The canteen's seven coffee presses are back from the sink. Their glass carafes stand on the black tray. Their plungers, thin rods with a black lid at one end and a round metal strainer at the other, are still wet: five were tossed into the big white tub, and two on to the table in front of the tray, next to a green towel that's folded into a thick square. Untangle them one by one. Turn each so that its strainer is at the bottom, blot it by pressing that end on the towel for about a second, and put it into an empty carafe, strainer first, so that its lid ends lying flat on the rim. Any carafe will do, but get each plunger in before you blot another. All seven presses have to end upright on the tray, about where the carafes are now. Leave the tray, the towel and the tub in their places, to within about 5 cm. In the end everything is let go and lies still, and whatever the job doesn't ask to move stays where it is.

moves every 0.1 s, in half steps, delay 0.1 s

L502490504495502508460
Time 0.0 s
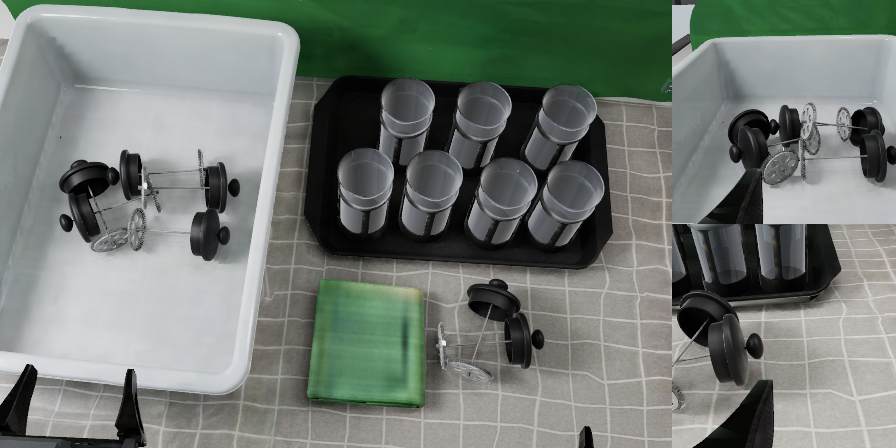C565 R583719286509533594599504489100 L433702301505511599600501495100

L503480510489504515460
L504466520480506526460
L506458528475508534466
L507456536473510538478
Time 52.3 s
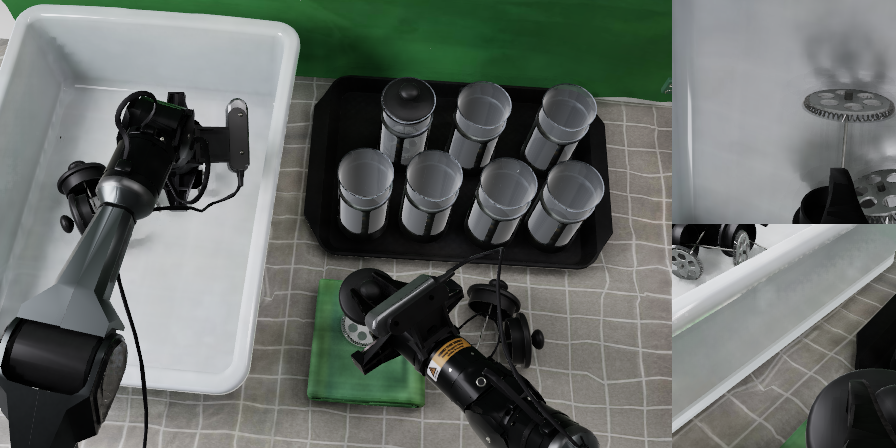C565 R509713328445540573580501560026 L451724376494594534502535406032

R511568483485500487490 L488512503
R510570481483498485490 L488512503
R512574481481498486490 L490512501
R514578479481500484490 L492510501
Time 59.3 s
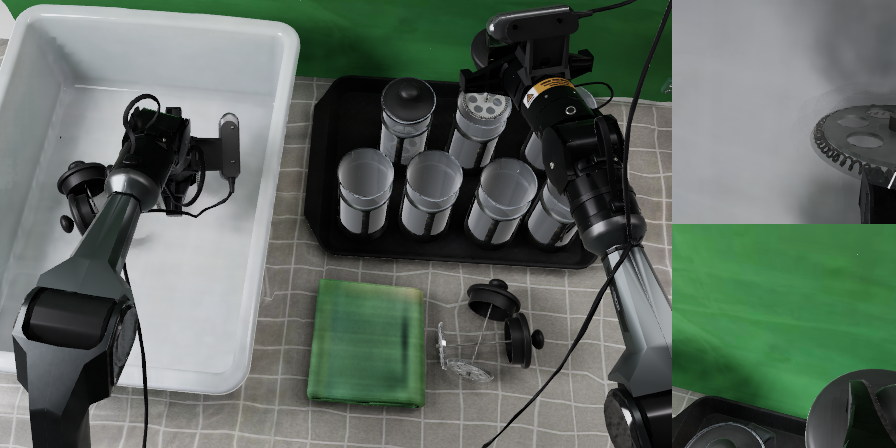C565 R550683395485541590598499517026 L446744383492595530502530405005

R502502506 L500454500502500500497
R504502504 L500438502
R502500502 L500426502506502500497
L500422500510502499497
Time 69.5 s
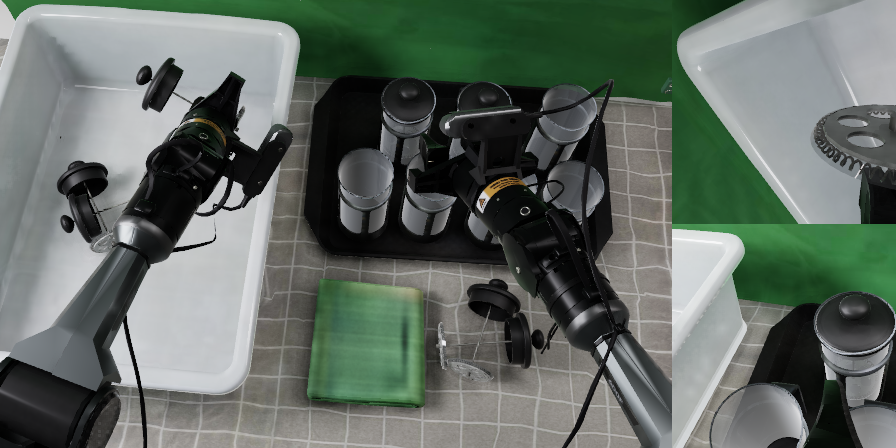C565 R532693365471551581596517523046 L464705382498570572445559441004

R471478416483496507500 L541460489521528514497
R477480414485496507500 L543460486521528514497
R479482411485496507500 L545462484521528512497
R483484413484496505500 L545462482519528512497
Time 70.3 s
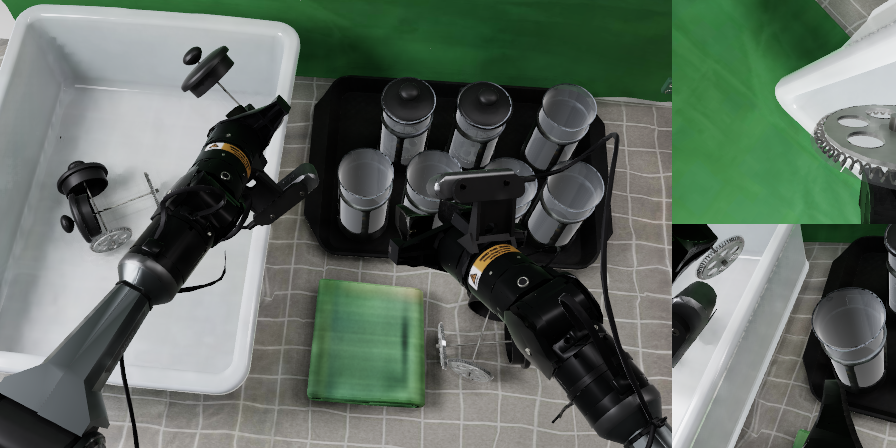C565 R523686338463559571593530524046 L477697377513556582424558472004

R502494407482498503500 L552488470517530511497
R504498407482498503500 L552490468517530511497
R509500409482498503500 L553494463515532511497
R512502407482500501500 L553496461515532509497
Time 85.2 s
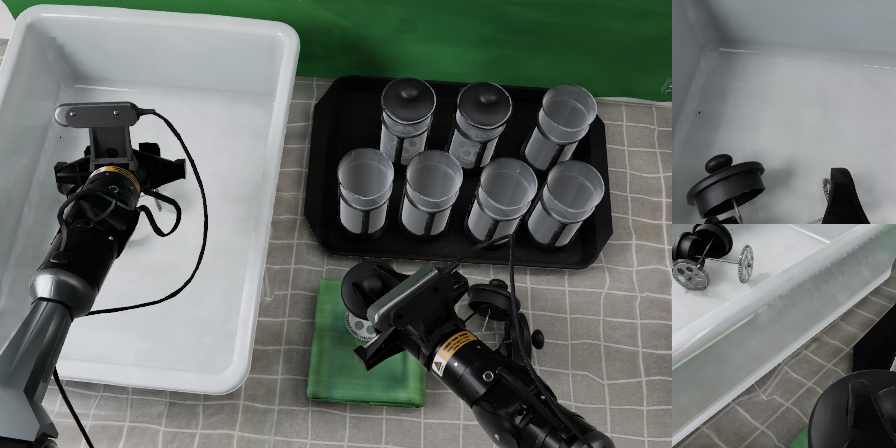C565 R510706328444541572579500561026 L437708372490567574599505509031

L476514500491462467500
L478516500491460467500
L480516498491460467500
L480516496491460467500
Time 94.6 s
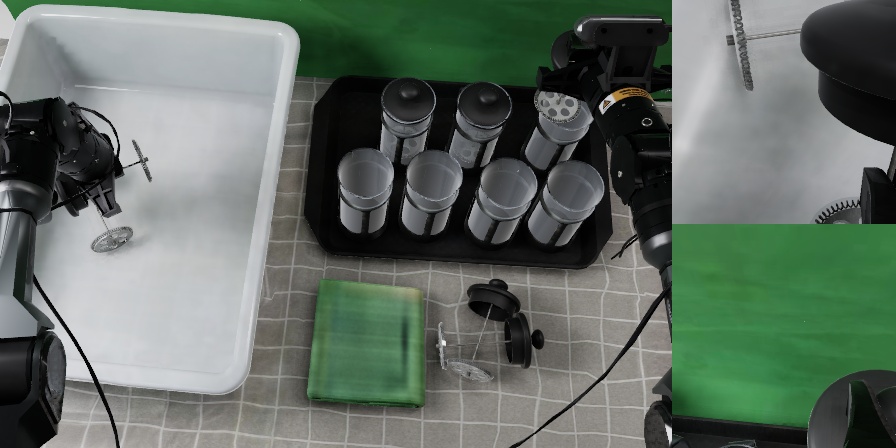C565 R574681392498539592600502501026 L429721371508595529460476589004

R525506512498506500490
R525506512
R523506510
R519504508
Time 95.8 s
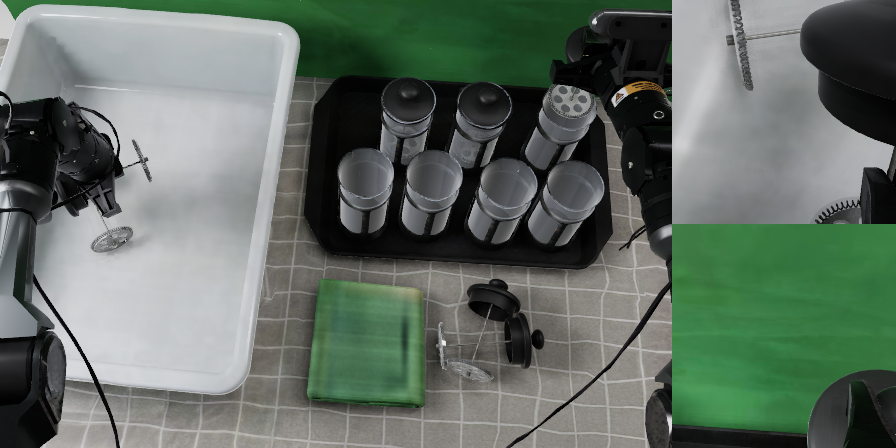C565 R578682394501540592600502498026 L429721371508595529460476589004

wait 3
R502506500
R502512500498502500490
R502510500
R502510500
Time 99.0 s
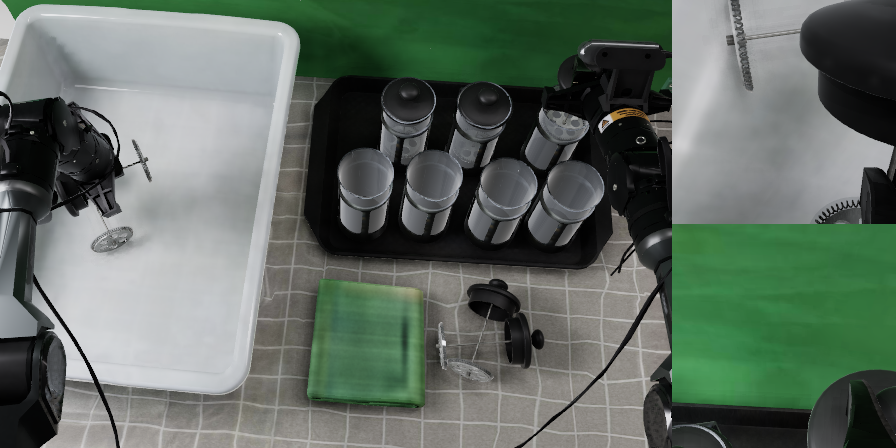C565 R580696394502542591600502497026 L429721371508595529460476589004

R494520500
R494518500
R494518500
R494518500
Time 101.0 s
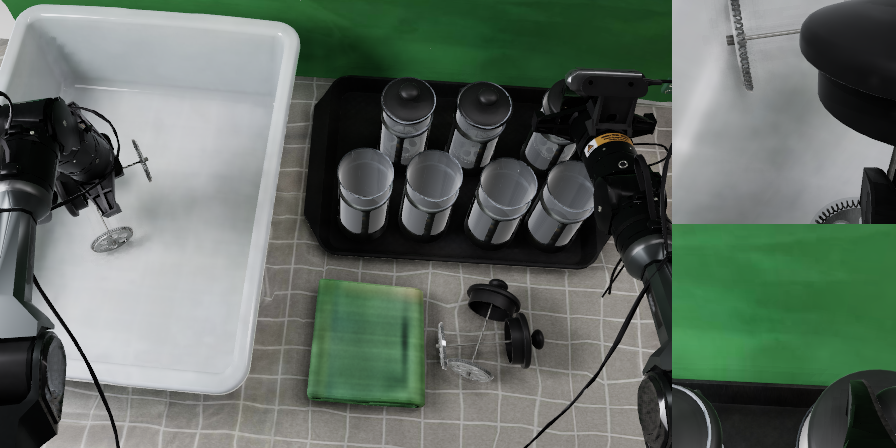C565 R580709394502542591600502497026 L429721371508595529460476589004

R496520498
R496526498
R496528498
R494528499
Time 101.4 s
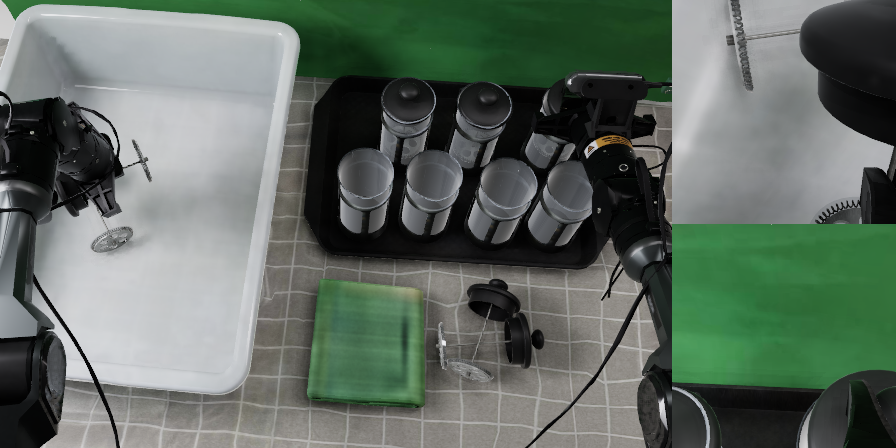C565 R580709394502540592600502497026 L429721371508595529460476589004

R494528499494498500490
R494518499
R494508499
R496504498
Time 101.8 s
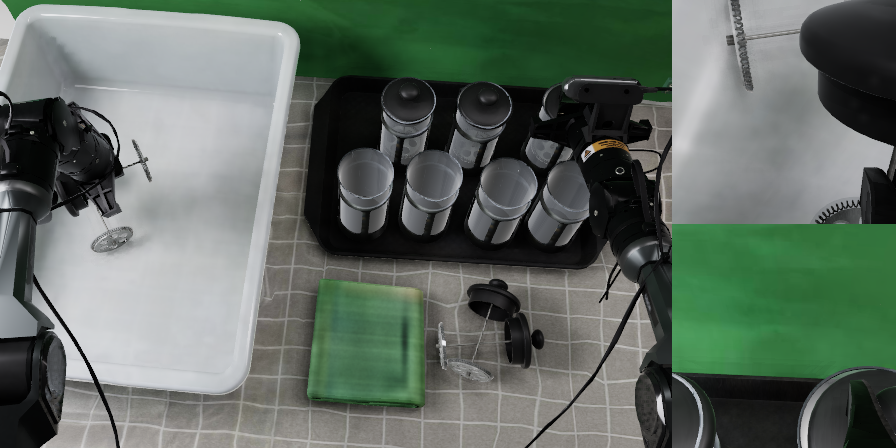C565 R580713394502541591600502497026 L429721371508595529460476589004

R496502498
R496502498
R498502498
hold
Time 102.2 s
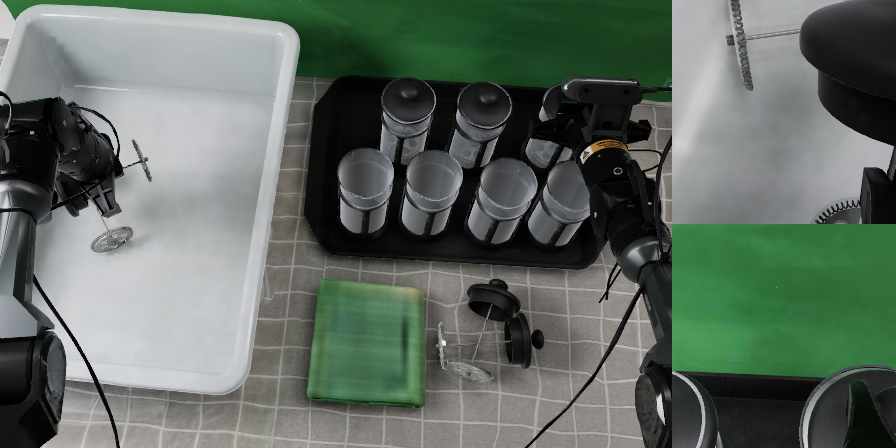C565 R580713394502542591600502497026 L429721371508595529460476589004

hold
hold
hold
hold
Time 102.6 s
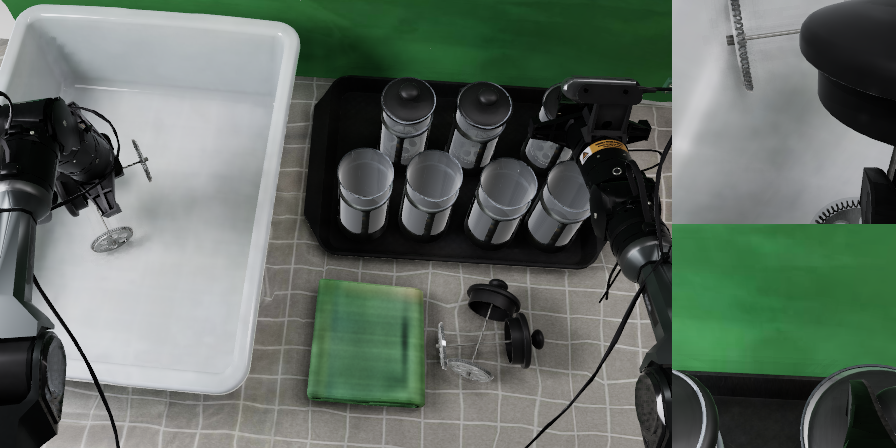C565 R579713394501542591600502498026 L429721371508595529460476589004

hold
hold
R500500500500500500522 L510478503506508503497
R500500500500500500522 L521456506512514505497
R497492492500500500518 L531434505519522508497
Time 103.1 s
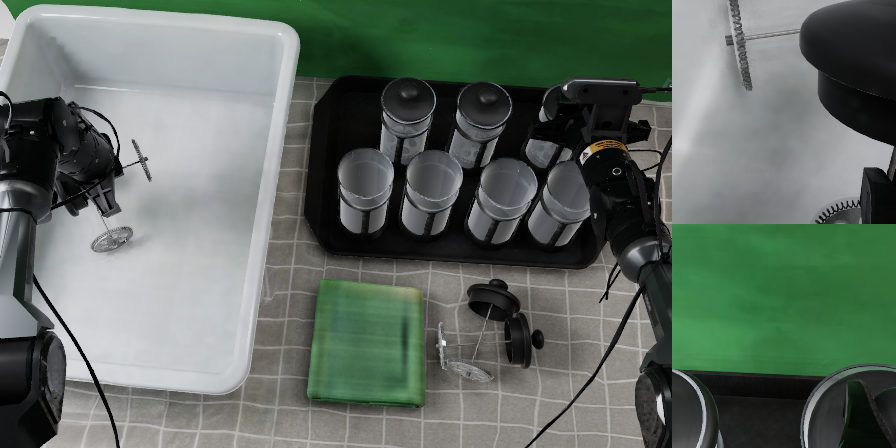C565 R579713394501542591600502498036 L429721371507595530461475589004

R495480484 L543414505523528510497
R494474480 L545412504523528510497
R482462473498498500500 L544412500523528510497
R467458469496494498500 L542412497523528510497
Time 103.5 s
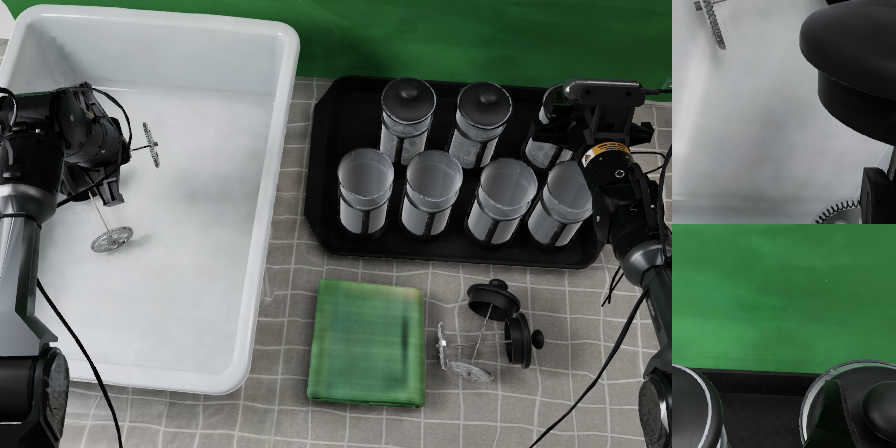C565 R579711392501542591600502497046 L434709372508592538474465590004

R459460465496492498500 L542414495523528510497
R443462465494490499500 L542414493523526510497
R433466463494486500500 L541414489523526510497
R424468460492486501500 L541412487523526510497
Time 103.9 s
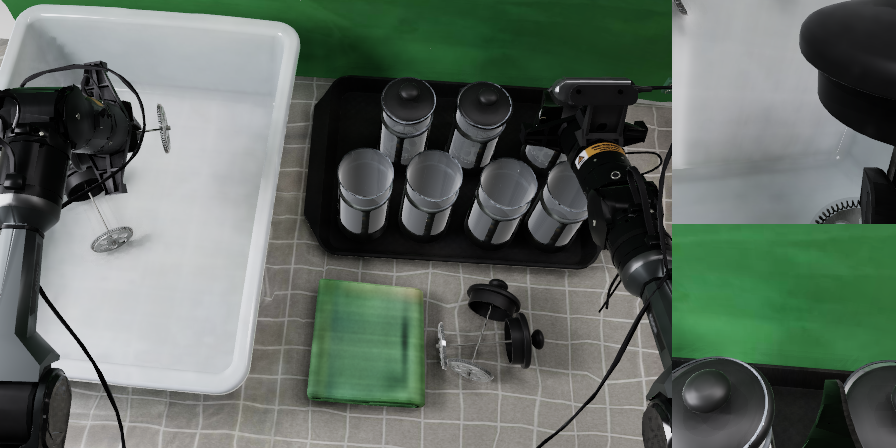C565 R572704387498544590600501502046 L441697372509588547488454588004

R448478472494488500500 L529434490519520508497
R447480470494488500500 L529436488519518508497
R441478465494486499500 L531432483521520510497
R430474458492484499500 L537420481523524510497
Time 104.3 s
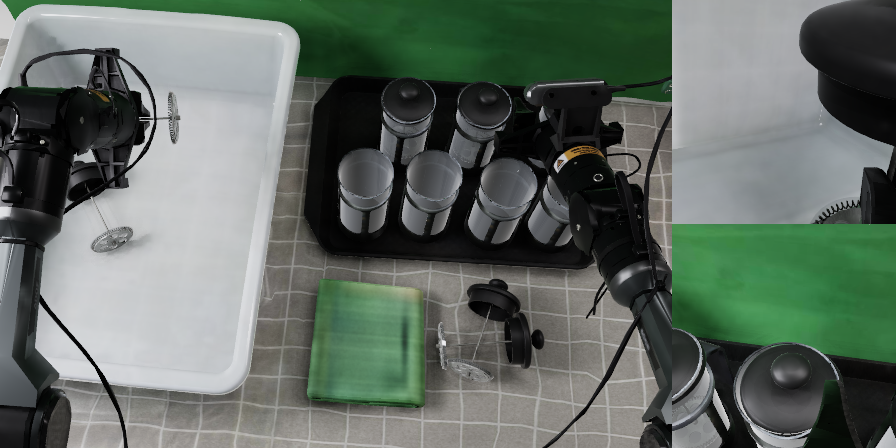C565 R562700382491547588600502509046 L445687370511584554499446584004

R445478466494488499500 L529432486519520508497
R447478464494486499500 L529442488519520508497
R442476459494484499500 L533450485521520510497
R436472451494482499500 L539446483523524512497
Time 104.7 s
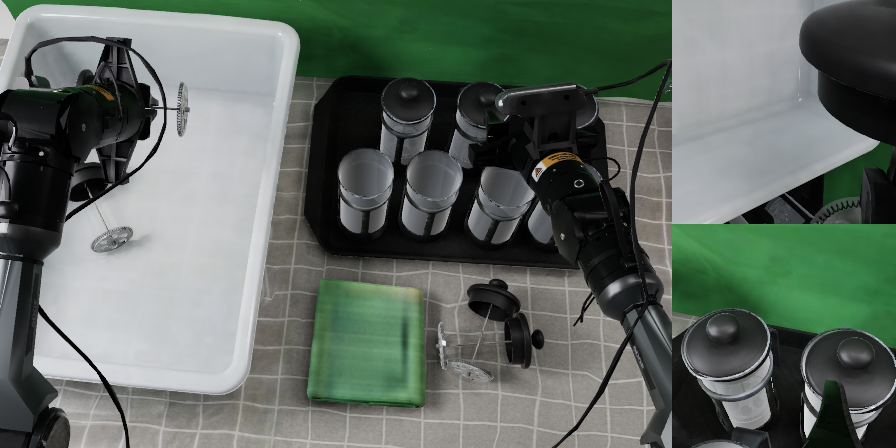C565 R552696376485550585599501517046 L450678368513579560510439579004

R449480462494486500500 L531456489519518508497
R448482458494486500500 L534472495519520508497
R444482452492484499500 L538486499521522510497
R437476443492482499500 L544490500523526512497
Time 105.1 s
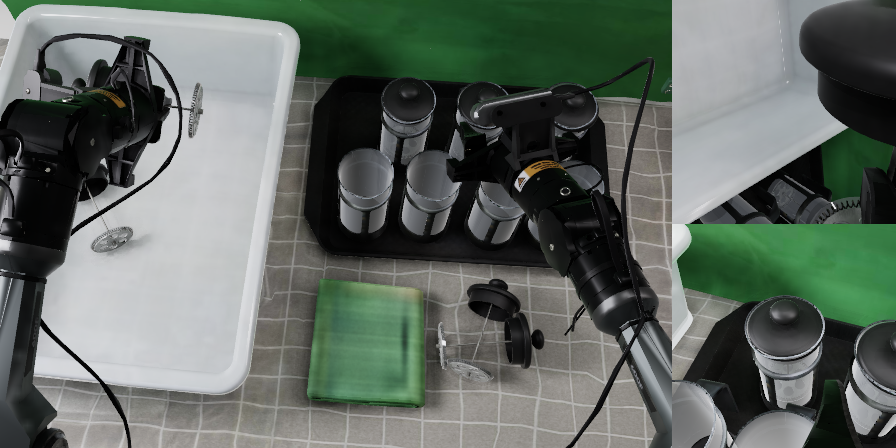C565 R544693370478553582597502525046 L454674366516575564521434573004

R450480456494484500500 L534490503519520510497
R454478454496484500500 L536494501521520510497
R449478446494482500500 L540498499521522512497
R445476436494480499500 L548502498523526512497
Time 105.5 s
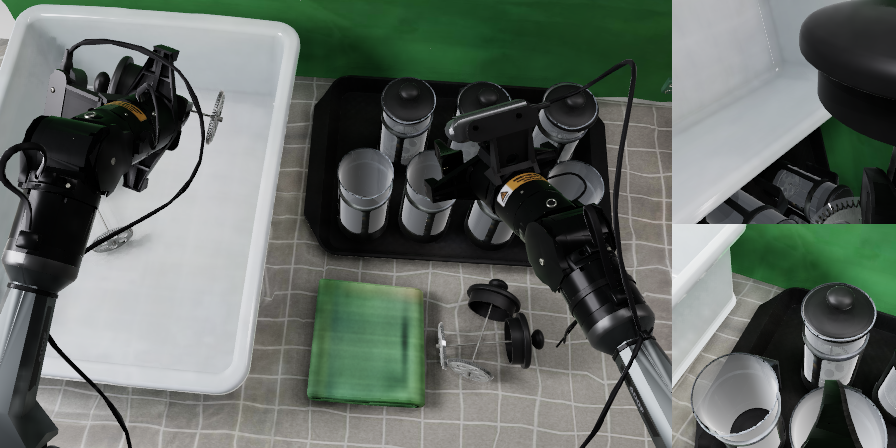C565 R535690362471555578594502533046 L460675365519572567532431565004

R454482450494484499500 L536498501521520508497
R458484447494484499500 L536498499521520510497
R455482442494482499500 L540498495523522510497
R450478430494478500500 L548500492525524512497
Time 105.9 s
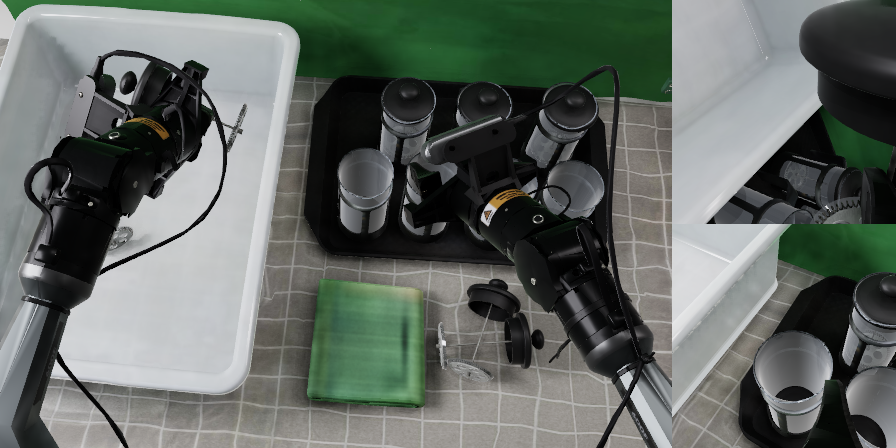C565 R528686354465558573591502542046 L466678365523568570543429556004

R459482447494482500500 L538496493521518508497
R463484443494482500500 L537496491521520508497
R460484435494480499500 L539498489523522510497
R454478424494476499500 L545502484525526512497
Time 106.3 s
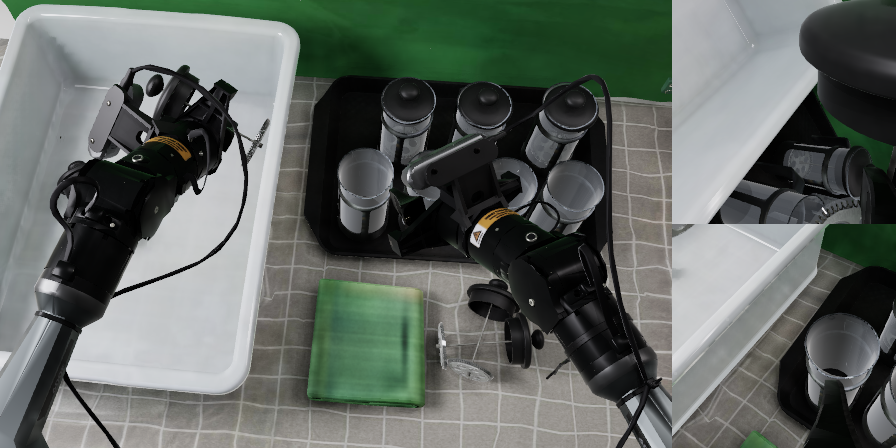C565 R521683345458560568586504550046 L471680363526564572552428545004

R465484441496482498500 L535498489521520508497
R469486438494482499500 L535496487523520508497
R468484432494480499500 L539498483525520508497
R463482419494474499500 L544500478527524510497
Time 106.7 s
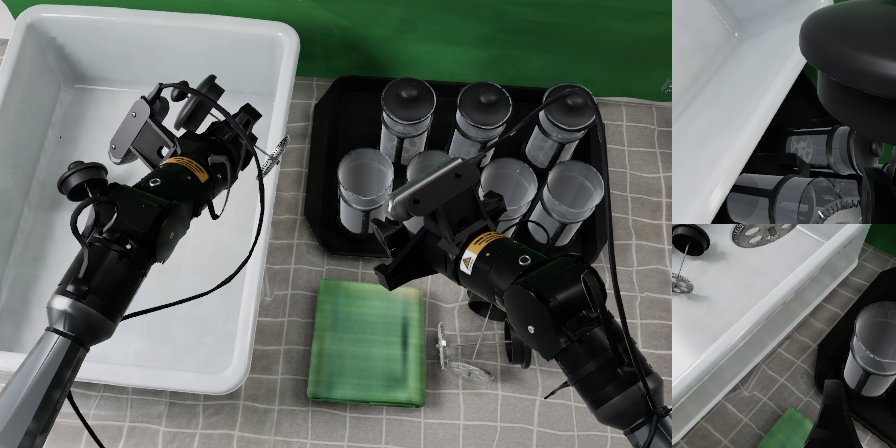C565 R516680335452562562581504558046 L477683361531560574561428534004

R471486438494480500500 L535496483521520508497
R475486436494480499500 L535494481523520508497
R474486428494478499500 L536496477525522508497
R471482412494474499500 L544500470527524510497
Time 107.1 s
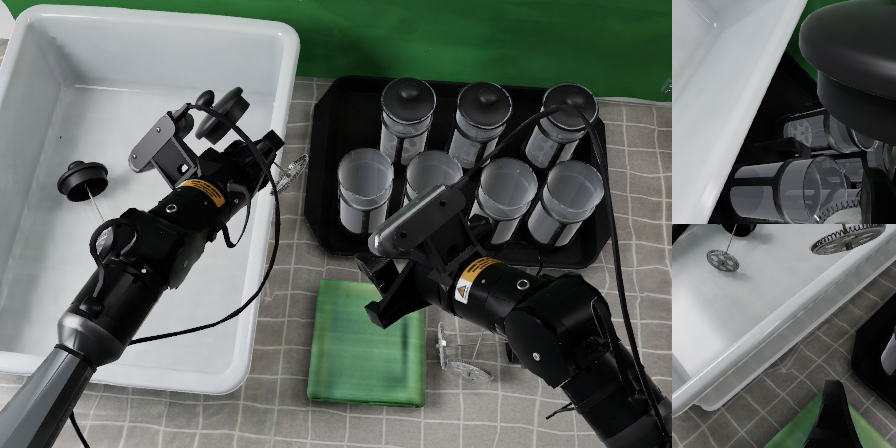C565 R511678325446564555574505567046 L482686357536556575568429521004

R476484434496480500500 L532496479523518506497
R480488433496480498500 L540500469525522508497
R482490429496478498500 L547504456531530509497
R487492443496482498500 L555510441537536513497
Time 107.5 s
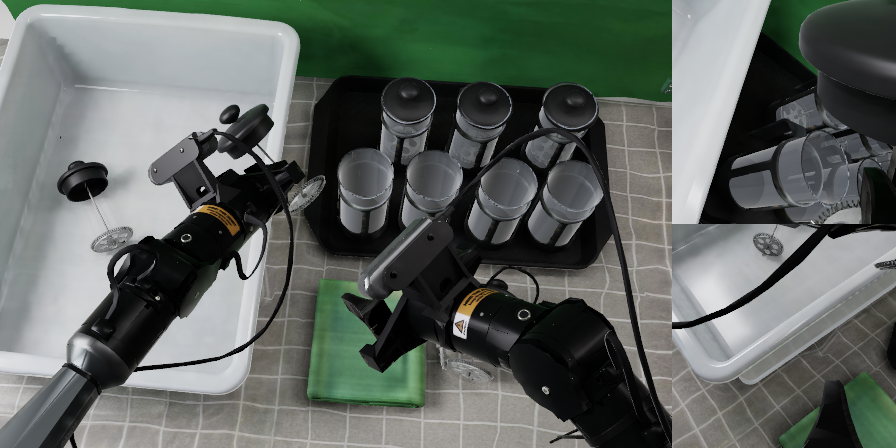C565 R508675314441565547567506574046 L487689353541552575573432507004

R491496467496488500500 L557510435541538513497
R495498486498494500500 L554508429541538511497
R495500492 L550508426541538511497
R498500494 L536498447531526505497
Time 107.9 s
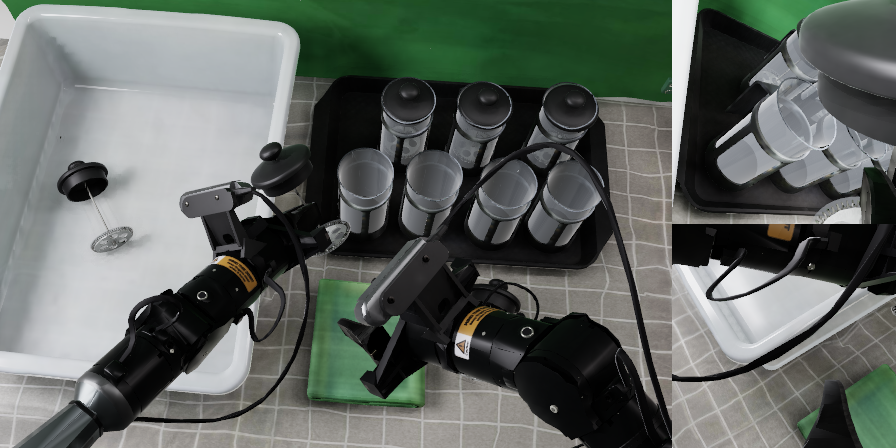C565 R507674309439566544563507578046 L495694342552543573577440480004

R498500494 L531496443532526503497
R498500494 L531498435534528503497
R498500496 L526496446528522502497
L523500440528524502497
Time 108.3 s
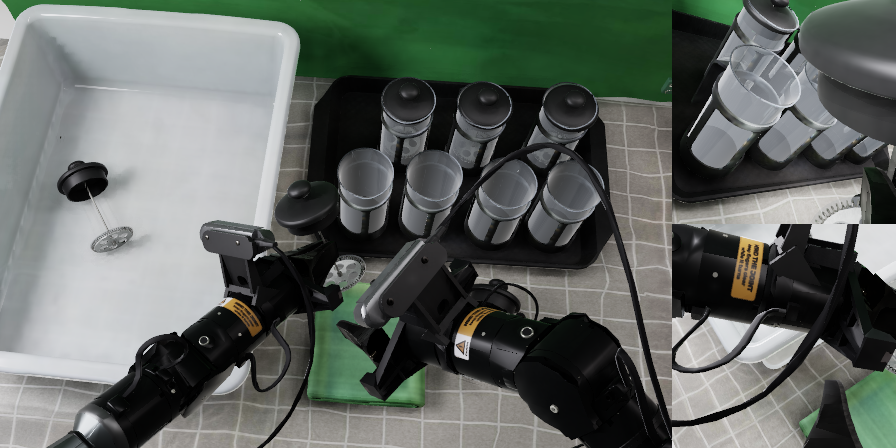C565 R506674308439566543562507578046 L499697333562536570576449460004

L522500430532526501497
L517498438528522498497
L515496441528522498497
L511492445526520496497
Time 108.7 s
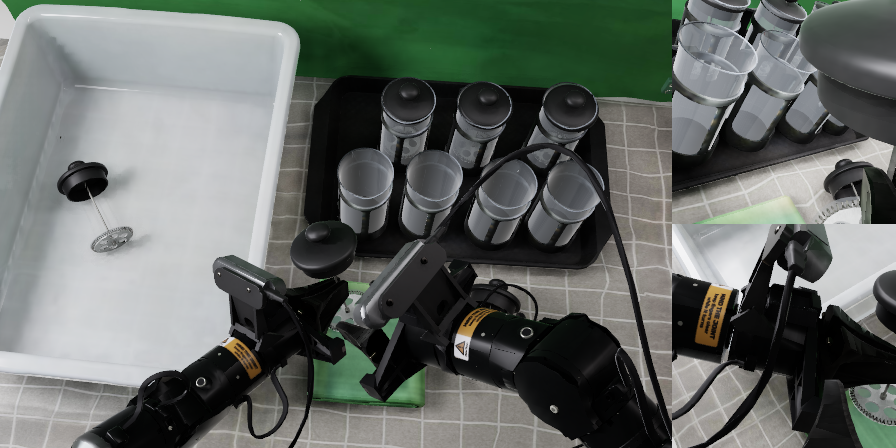C565 R506674308439566543562507578046 L502700323569530566571456445004

L509492445526520498497
L508492451524518498497
L507490465518512497497
L505488469516510495497
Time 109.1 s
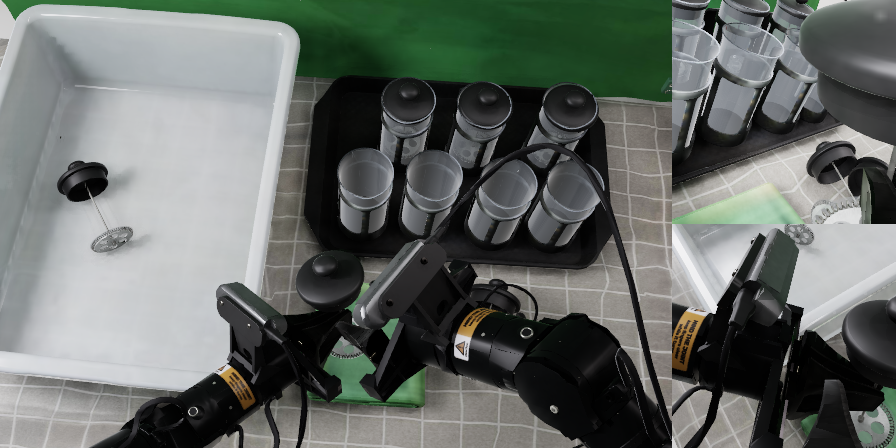C565 R506674308438566543562507578046 L503702316575525561566463435004

L504488472514508495497
L502488474514508495497
L502488476512508495497
L502488478511506493497
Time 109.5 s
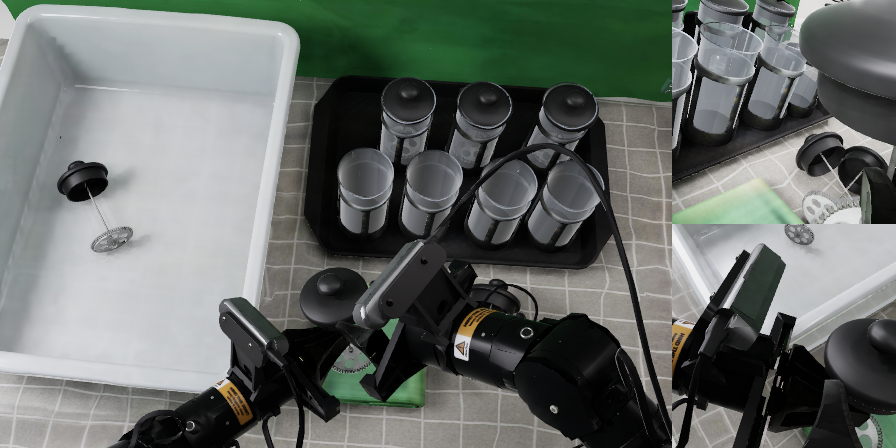C565 R506674308438566543562507578046 L504703312577523559563467430004

L502488476511508493497
L502488478511506493497
L501486484507504493497
L501484490506504496497
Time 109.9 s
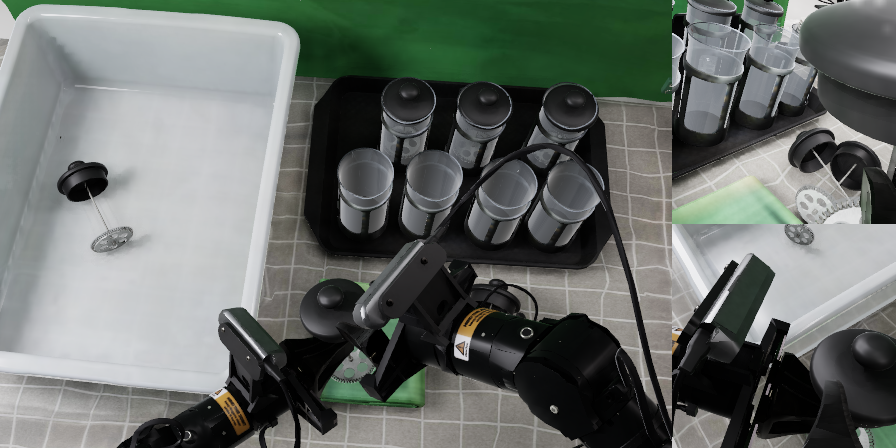C565 R506674308438566543562507578046 L504703309579521557561469427004

L500484494505502494497
L500486496503502494497
L500488496503500494497
L500488498
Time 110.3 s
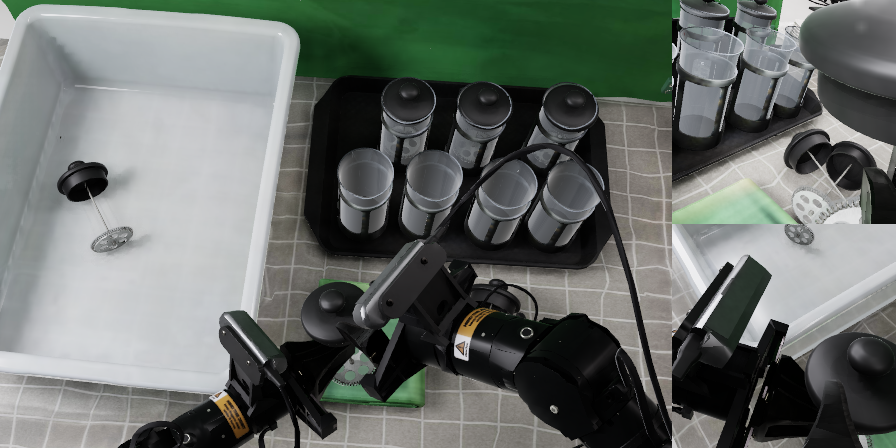C565 R506674308438566543562507578046 L504702308580520557560470426004

L500492498
L500496498
hold
hold
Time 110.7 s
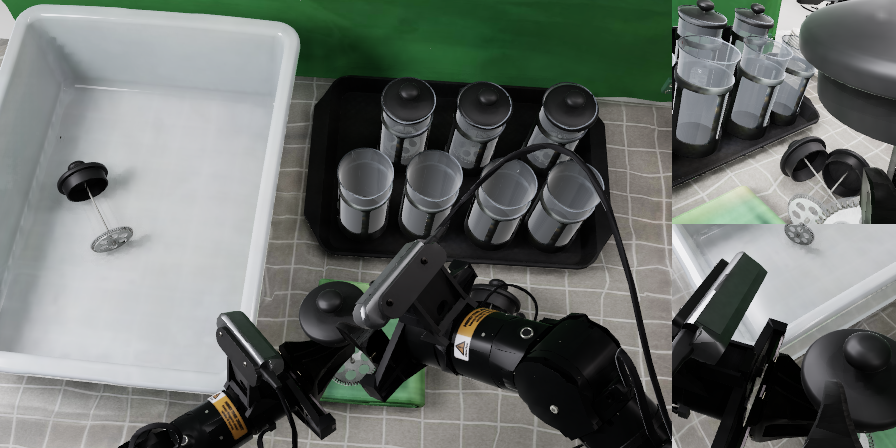C565 R506674308438566543562507578046 L504701308580517557559470426004

hold
hold
R487512509
R473524518
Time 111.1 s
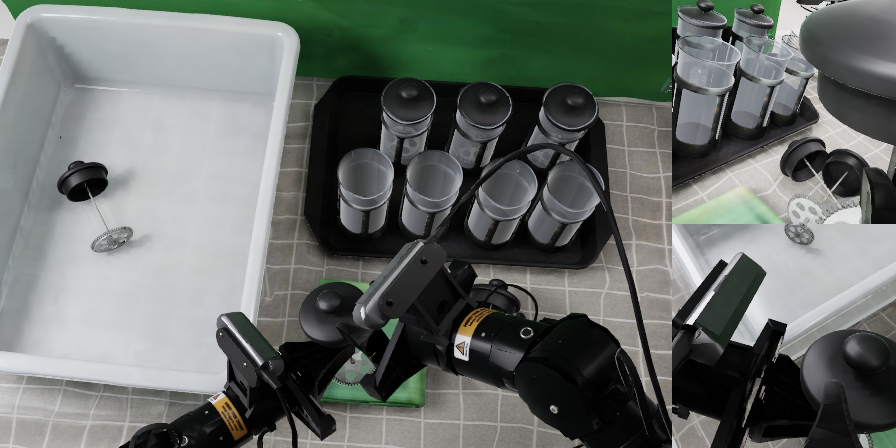C565 R506674308438566542562507579046 L504701308580517557560470426004

R462534527
R457546536
R463544533
R470538529
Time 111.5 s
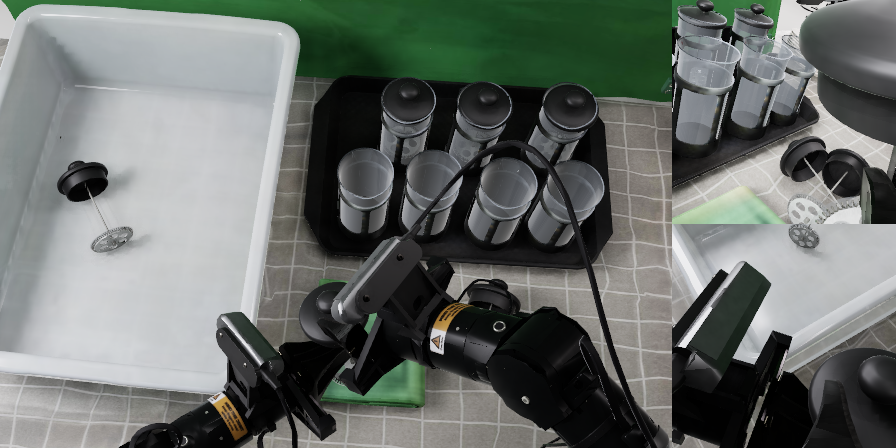C565 R501678311438566542561507579046 L504701308580517557560470426004

R478528522
R483522517
R489516515
R493512511
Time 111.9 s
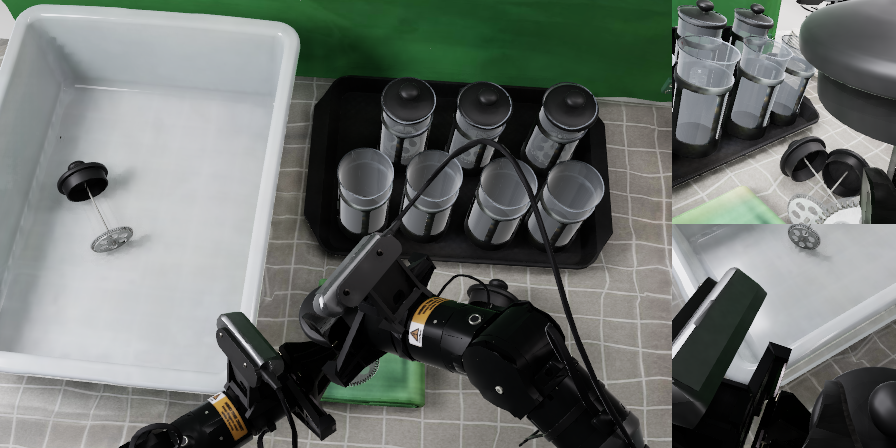C565 R498681313438566542561507579046 L504701308580517557560470426004

R495510510
R497510508
R497510510
R497508510
R497508508500502500460
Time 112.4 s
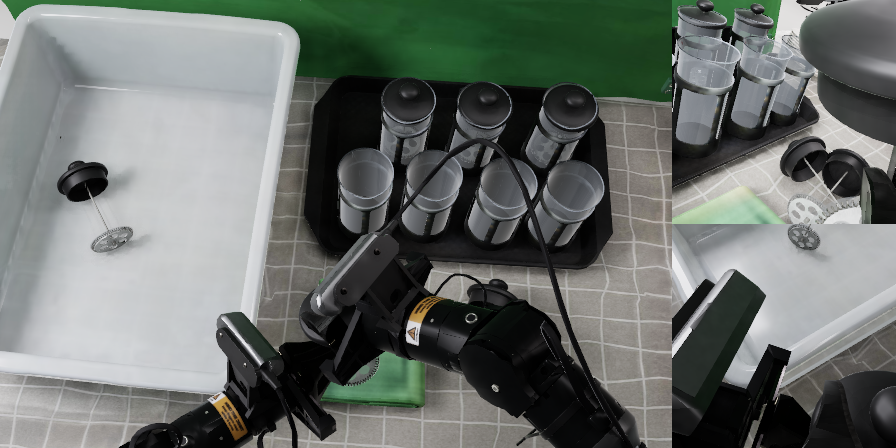C565 R497682313438566542561507579046 L504701308580517557560470426004

R498506504500502500460
R500502502500500500468
R500502502500500500475
R500500502500500500475
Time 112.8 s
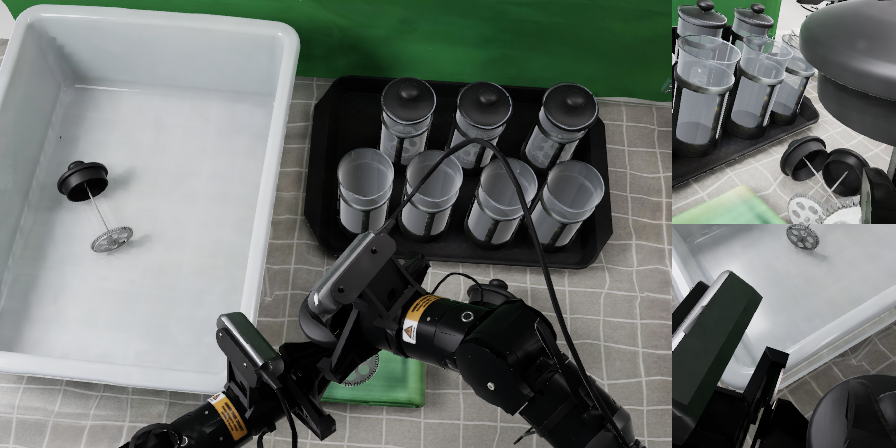C565 R497683314438566542561507579026 L504701308580517557560470426004

R500500502500500500475
L500498500500500500523
L500500500500500500523
L500500500500500500516
hold
R502496498
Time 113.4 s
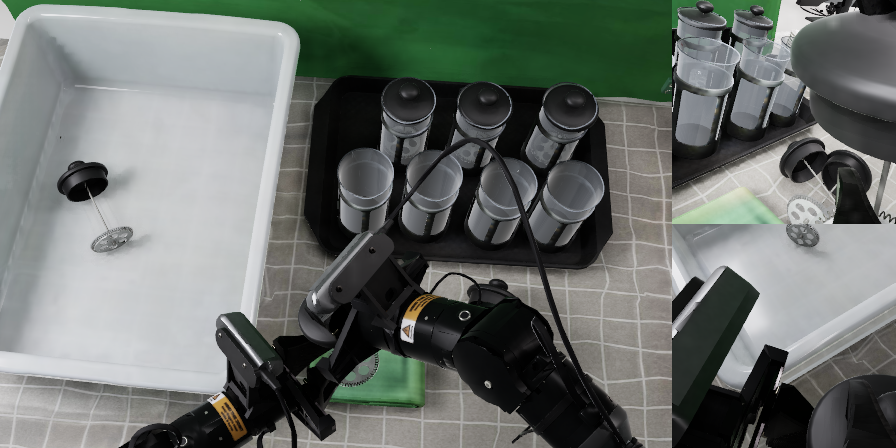C565 R497684314438567542561507579026 L504701308580517557559470425025

R500496498
R500496498
R500494498 L487496491
R502494500 L472492480
R502496500 L451494464498502502500
R500496500 L438502453494502504500
